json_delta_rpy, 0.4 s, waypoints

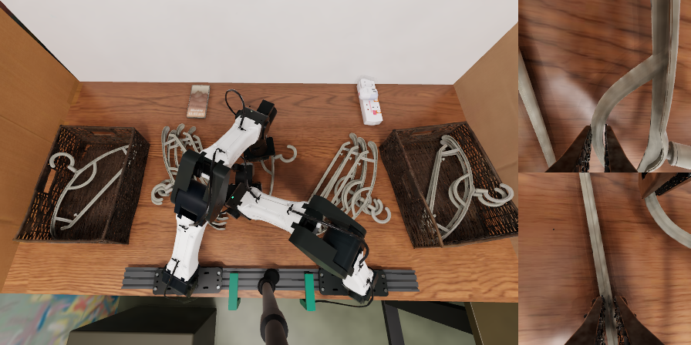R 302 65 24, 56 -15 -81, 0 -98 18, 6. L 399 27 36, -2 -14 -99, 14 -98 14, 12. Camera 61 31 791, 36 1 -93, 1 -100 -1

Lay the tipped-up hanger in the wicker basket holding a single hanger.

{"right": {"position": {"x": -29.8, "y": -24.0, "z": 25.3}, "rotation": {"roll": 0.0, "pitch": -0.1, "yaw": -0.1}, "grip": 0.24}, "left": {"position": {"x": 1.0, "y": -1.4, "z": 1.8}, "rotation": {"roll": 0.1, "pitch": 0.1, "yaw": 0.0}, "grip": 0.00}}
